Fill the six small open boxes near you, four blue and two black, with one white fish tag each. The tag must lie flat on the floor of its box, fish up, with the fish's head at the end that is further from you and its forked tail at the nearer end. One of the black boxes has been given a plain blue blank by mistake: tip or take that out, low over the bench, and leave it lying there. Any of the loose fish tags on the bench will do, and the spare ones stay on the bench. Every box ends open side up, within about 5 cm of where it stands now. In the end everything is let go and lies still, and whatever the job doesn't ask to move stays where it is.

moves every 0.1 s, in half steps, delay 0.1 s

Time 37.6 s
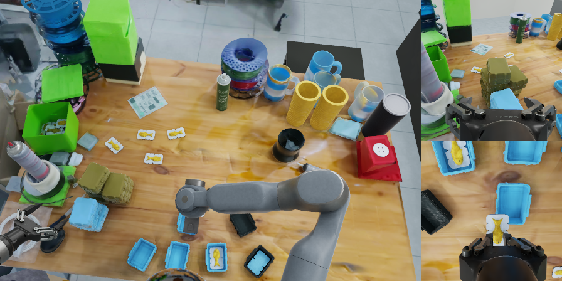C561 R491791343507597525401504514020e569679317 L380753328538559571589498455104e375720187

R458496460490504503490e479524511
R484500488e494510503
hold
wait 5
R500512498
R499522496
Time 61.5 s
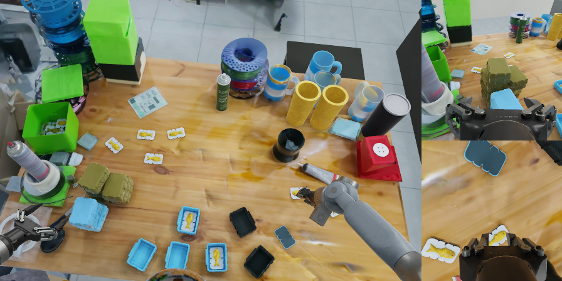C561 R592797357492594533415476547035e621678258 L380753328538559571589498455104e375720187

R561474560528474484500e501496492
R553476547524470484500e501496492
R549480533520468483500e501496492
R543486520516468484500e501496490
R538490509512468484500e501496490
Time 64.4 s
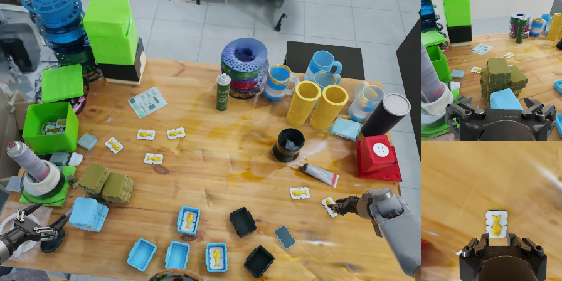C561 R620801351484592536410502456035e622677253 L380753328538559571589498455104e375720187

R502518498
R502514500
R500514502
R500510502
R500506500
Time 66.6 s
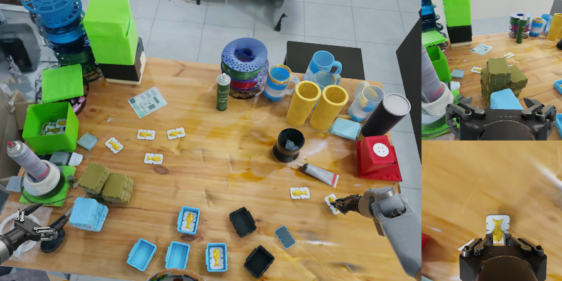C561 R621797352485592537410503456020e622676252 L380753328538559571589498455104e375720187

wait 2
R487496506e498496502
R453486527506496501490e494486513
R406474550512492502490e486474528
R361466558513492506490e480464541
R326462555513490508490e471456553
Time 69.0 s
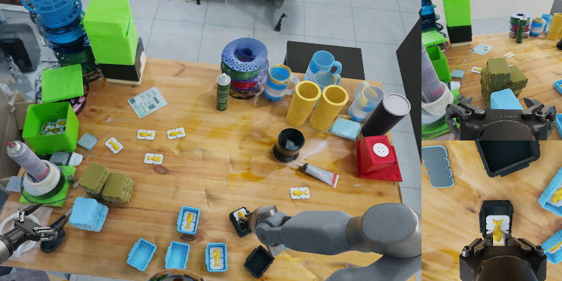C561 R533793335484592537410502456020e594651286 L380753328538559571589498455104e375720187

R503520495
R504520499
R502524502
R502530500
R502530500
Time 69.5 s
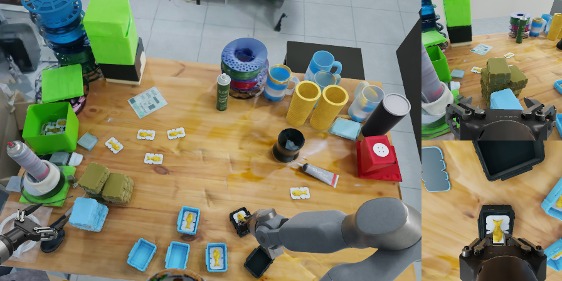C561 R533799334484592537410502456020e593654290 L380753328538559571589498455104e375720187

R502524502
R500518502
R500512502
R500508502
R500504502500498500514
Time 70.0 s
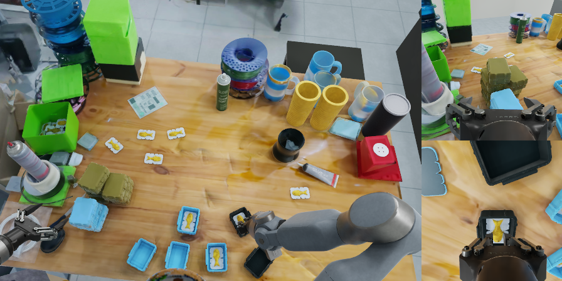C561 R533804334485592536410502456020e593658293 L380753328538559571589498455104e375720187

R500502502500498500509
R502500502500500500507
R502500500
hold
hold
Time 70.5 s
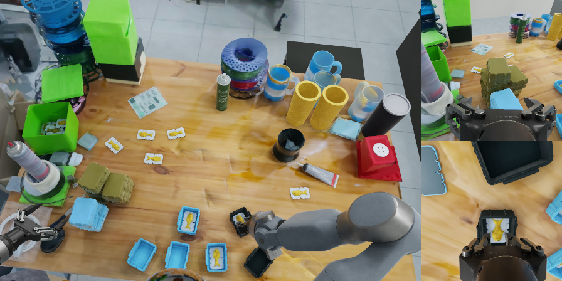C561 R533804334484592536411502455028e593658293 L380753328538559571589498455104e375720187

R502494500
R502488500
R500480500
R500474498
R498482500
R498482498
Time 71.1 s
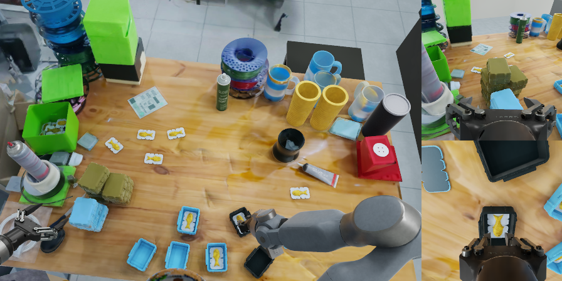C561 R533800335484592537411503455028e593655290 L380753328538559571589498455104e375720187

R500476498
R500482500
R500482500
R499476496
R498482498
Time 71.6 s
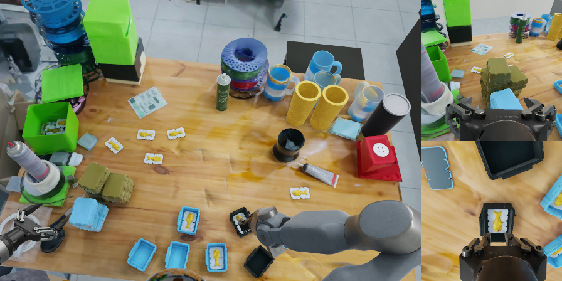C561 R533795334484592536411503455028e594652287 L380753328538559571589498455104e375720187

R500482498500500500506
R500476498500500500506
R498482500
R500494498
hold
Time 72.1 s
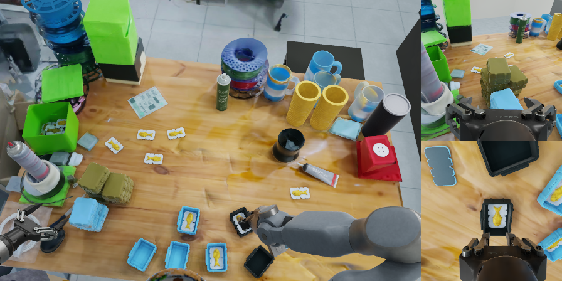C561 R533790335485592537411503455033e594648283 L380753328538559571589498455104e375720187

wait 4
R501500506e496500503
R503502524504494499500e493500509
R509506549508486499500e486500516
R516510568510480499500e479500523
R526512581513474494500e472500530
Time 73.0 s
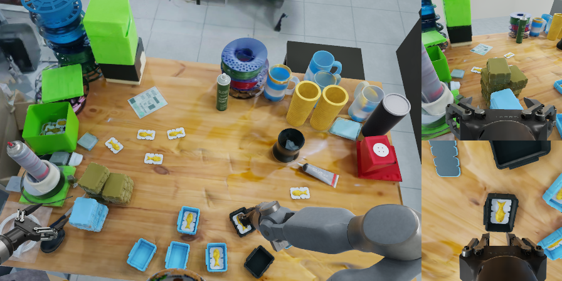C561 R533791340481590538414504448033e592648285 L380753328538559571589498455104e375720187

R536516584513468492500e468502533
R544520579508462489500e465504537
R559524572506456483500e461506538
R572526563501452478500e459508540
R590528548496450472500e457510538
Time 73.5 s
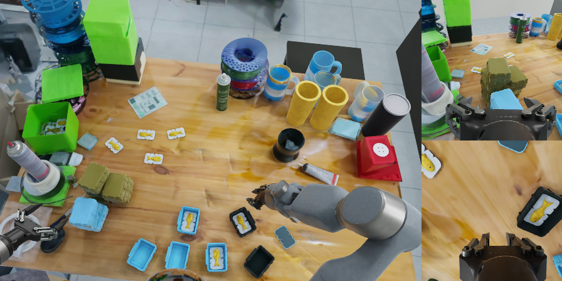C561 R542796357475590536440515421033e584649294 L380753328538559571589498455104e375720187

R602524538492450469500e457510538
R617518528487452465500e459512536
R624508523484456462500e460512532
R626498516482462462500e462512530
R615488514483468466500e467512525
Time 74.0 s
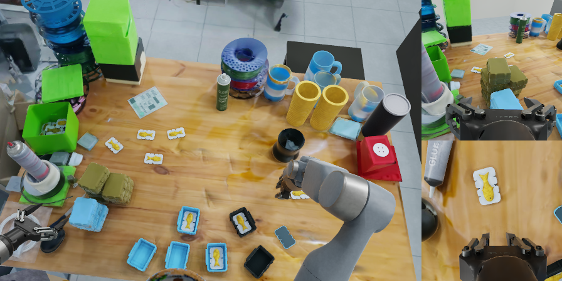C561 R570801362492599514486513402033e574651302 L380753328538559571589498455104e375720187

R603482514486474470500e473512520
R577482513488482475500e480510515
R544488512494490485500e487506510
R515494508497496494500e493504505
R502500502
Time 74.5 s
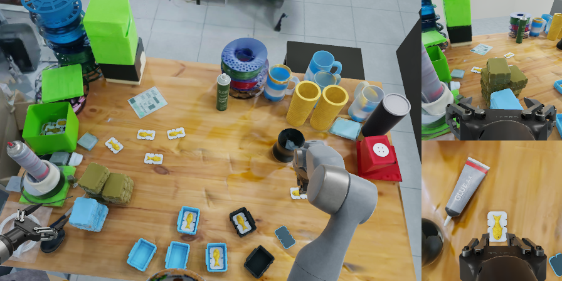C561 R590797363511599504505503400033e568653306 L380753328538559571589498455104e375720187

hold
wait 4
R500512500
R502524498
R502518498
R502516498e526512496
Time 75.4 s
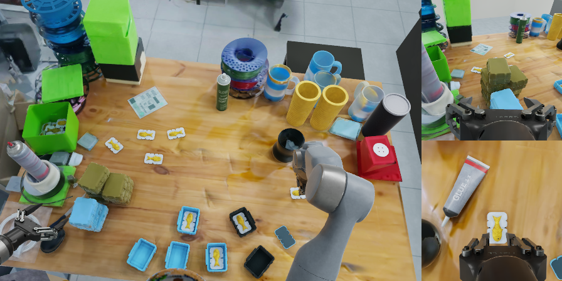C561 R590800363512599503506502400033e568655307 L380753328538559571589498455104e375720187

R502522500e532516495
R497520496
R498512500
R501510504
R500512500
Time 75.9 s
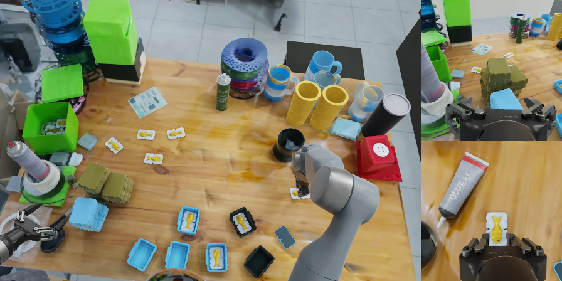C561 R590804363512599503506502400033e572658307 L380753328538559571589498455104e375720187

R500508500e518508495
R500504500502500500466e517504493
R500502500500502502466
R500500498500500500478
R500500500500500500480
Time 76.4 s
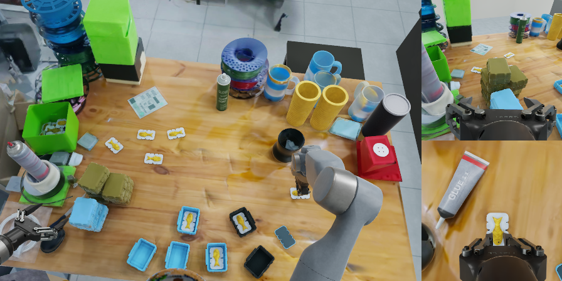C561 R590805363512599504506503400020e574659307 L380753328538559571589498455104e375720187

R500500498500500500480
R500500498500500500480
R500494498
R498488498
R500478498
R502472498
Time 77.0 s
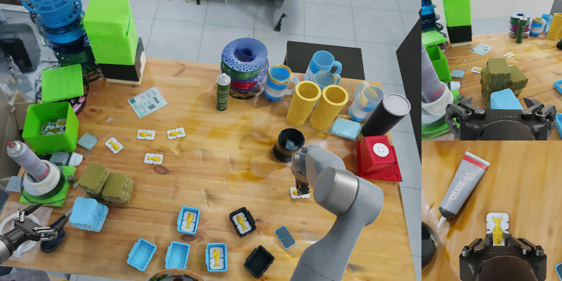C561 R590804363512599504506503400020e574658307 L380753328538559571589498455104e375720187

R500482500
R500482498
R499476496e514486484
R500480500e516490486
R498480500
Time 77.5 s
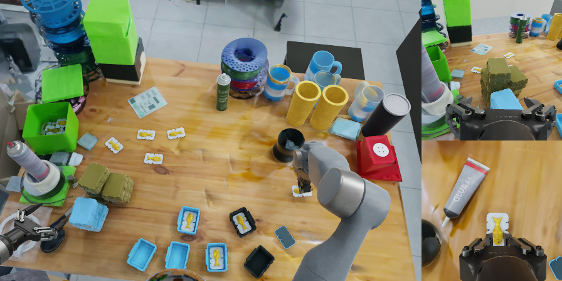C561 R590799363512599503506503400020e574655304 L380753328538559571589498455104e375720187

R498476498
R500480500
R500494498
R499500496
hold
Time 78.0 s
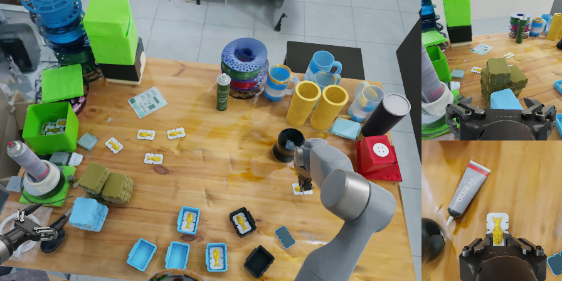C561 R590795363512599504506503400021e575653302 L380753328538559571589498455104e375720187

hold
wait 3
R498500500500502502490e502500500
R492500499501504504490e500500500
R482502499503506506490e500496498
R470502500503508508490e498494498
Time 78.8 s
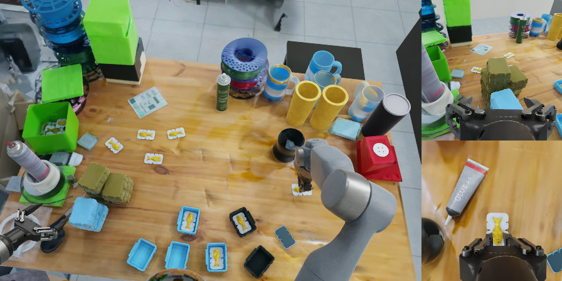C561 R589795363510599504504504400021e575652302 L380753328538559571589498455104e375720187

R459502498504512512490e496494499
R452500503506516513490e493490497
R447498499506518515490e493490495
R443498498506520515490e493488495
R441498498507524517490e491488495
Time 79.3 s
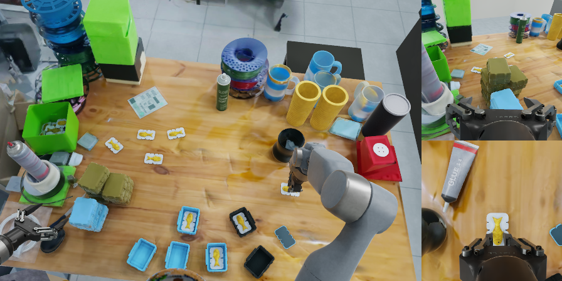C561 R577795363498600508488508401021e575650301 L380753328538559571589498455104e375720187

R437496499507526517490e491486495
R441494498505528518490e491486493
R439490499505532520490e491484493
R445490498505534518490e491482491
R451490495504536516490e489482492
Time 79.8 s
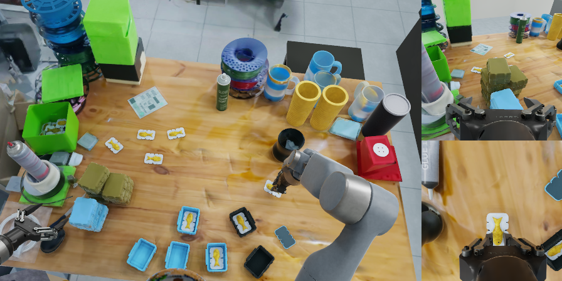C561 R561793364484597517460509409021e573647299 L380753328538559571589498455104e375720187

R456490492502540516490e488482490
R462490489500542514490e488482490
R470490486500544512490e488482490
R475492481498544512490e488480488
R482496474495544511490e488482488
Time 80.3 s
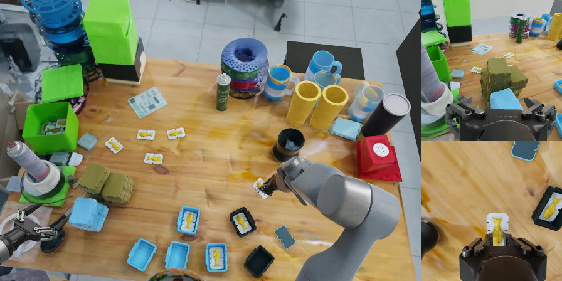C561 R551790363479594526429504430020e571642297 L380753328538559571589498455104e375720187

R490498469493546507490e488482488
R494500460491546507490e486480488
R498502456489546506490e486482488
R505504447486548504490e488482488
R504504441486546504490e488482486
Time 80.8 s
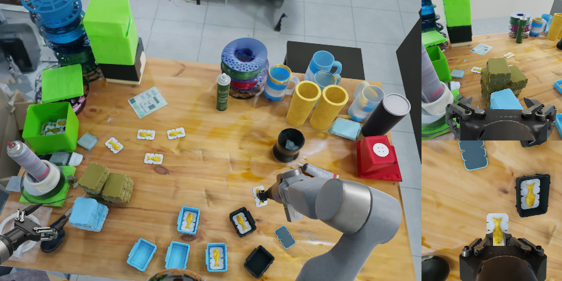C561 R550789354484595528404492473020e567637293 L380753328538559571589498455104e375720187

R507506432484544502490e488482486
R508508426482544501490e488484488
R505508423482542501490e488484488
R505506419480540501490e488486488
R504504417480538501490e488486488
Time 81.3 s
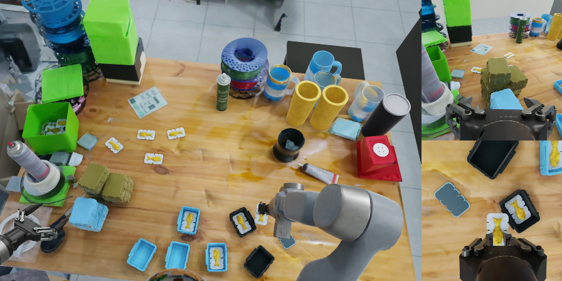C561 R551791336492598519402489516020e565633289 L380753328538559571589498455104e375720187

R501502419480536501490e490486487
R498502415480534501490e490488489
R497500420482530499490e490488489
R495500422482528499490e491490491
R490498431482526501490e491492491
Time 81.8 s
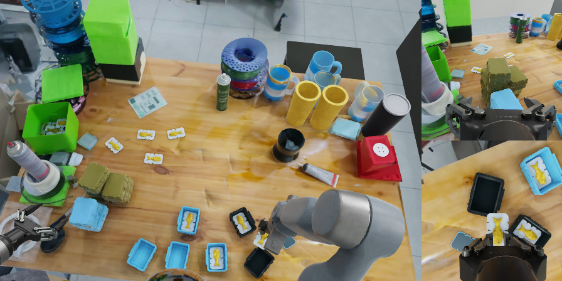C561 R551791316496600503413494549020e563630286 L380753328538559571589498455104e375720187

R491496437484522500490e493492493
R492496445486518500490e493492493
R493496451488516500490e493494495
R495498462492512499490e495496495
R496498472494508501490e495496497
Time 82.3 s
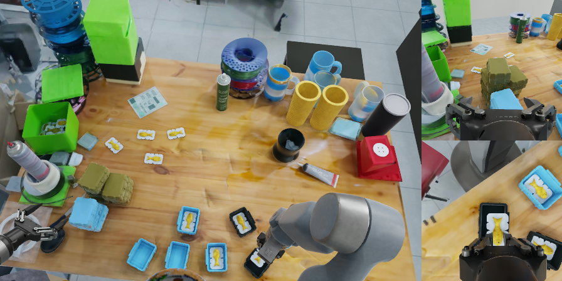C561 R549791301494600492424501565020e561628284 L380753328538559571589498455104e375720187

R498498484496506501490e496498499
R499498494e498498500
hold
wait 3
R500512498
R500524498500498500490
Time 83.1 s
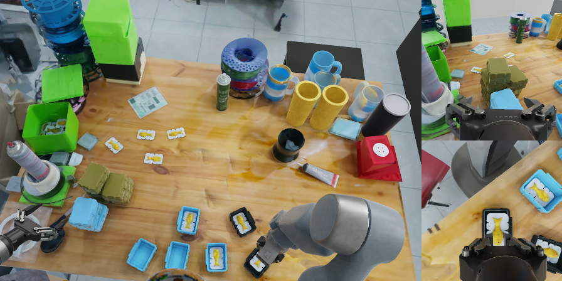C561 R548791298494599490426502568020e562628284 L380753328538559571589498455104e375720187

R499530496e553532519
R500530500e563536515
R496528501
R500528502
R500530502e527532522
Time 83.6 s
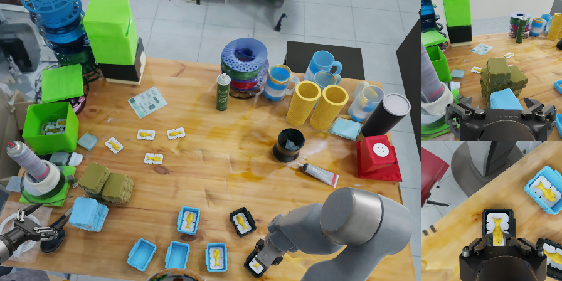C561 R548797298494599490426503567020e569635289 L380753328538559571589498455104e375720187

R498530502e531534520
R498518500
R500512502
R501514504
R500512502
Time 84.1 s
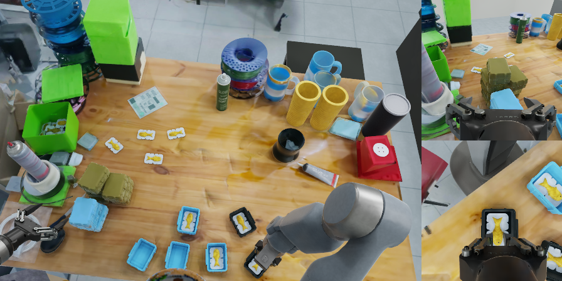C561 R548803298494599490426503567020e573640293 L380753328538559571589498455104e375720187

R500508502e517512504
R501506504500498500514e516510500
R498504502500500500509
R500502502500500500507
hold
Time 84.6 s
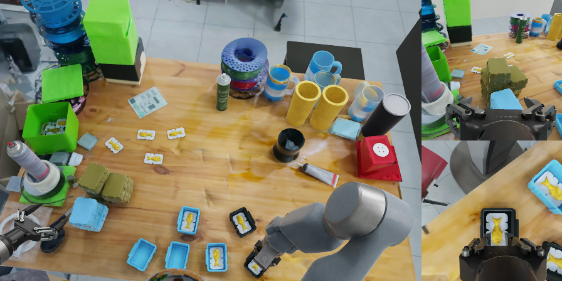C561 R548804298494599490425503566028e575642294 L380753328538559571589498455104e375720187

hold
hold
R500494502
R500488502
R500480502
R500474498
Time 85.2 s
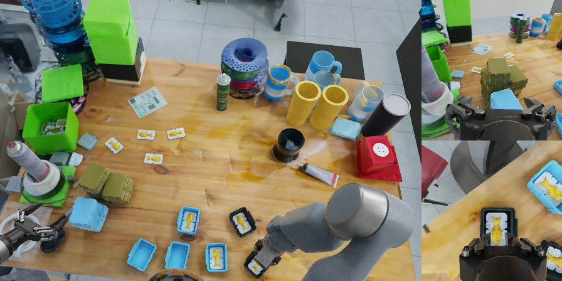C561 R548802298494599489425503566028e575640292 L380753328538559571589498455104e375720187

R500472498
R500472500
R500472500500500500505
R500472500500500500506
R500484498
